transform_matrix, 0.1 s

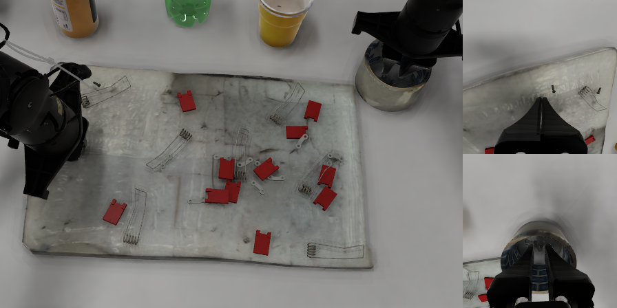R 465 -253 37, 10 1 -100, -23 -97 -3, 14. L 341 142 27, 25 -12 -96, 94 -22 27, 0. Camera -3 4 710, 44 -6 -89, 0 -100 7
right matrix: 0.967 -0.235 0.098 0.465 -0.237 -0.971 0.012 -0.253 0.092 -0.034 -0.995 0.037; gripper: 0.014
left matrix: 0.243 0.937 0.250 0.341 0.968 -0.221 -0.116 0.142 -0.054 0.270 -0.961 0.027; gripper: 0.000

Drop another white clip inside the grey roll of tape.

right matrix: 0.967 -0.236 0.095 0.465 -0.238 -0.971 0.010 -0.253 0.090 -0.032 -0.995 0.045; gripper: 0.013
left matrix: 0.240 0.947 0.215 0.332 0.970 -0.223 -0.099 0.148 -0.045 0.232 -0.972 0.013
